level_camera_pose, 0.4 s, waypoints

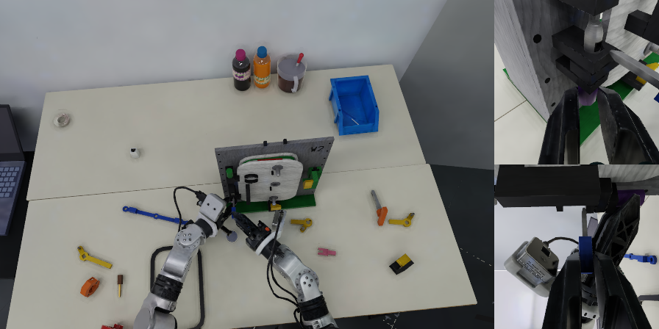R -47 881 290, -71 2 70, 1 100 -2, 9. L -61 922 343, 57 37 73, 79 -1 -62, 13. Camera 1017, -2 90 44, 100 2 0
R488720323429502570501600498009 L485730336557537573579499438013

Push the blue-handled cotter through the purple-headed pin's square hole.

R488720324428501569501600499000 L485730336557537573579499438000
